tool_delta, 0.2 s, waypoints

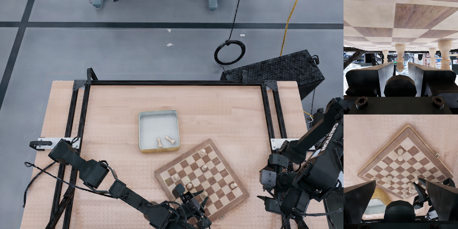R 307 867 107, -37 93 9, -22 0 -97, 79. L 123 1007 82, 72 38 57, -62 -1 79, 24. Camera 1069, 0 92 39, 100 0 0

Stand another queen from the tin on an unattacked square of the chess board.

R500500501500500500501 L476502491498504491502
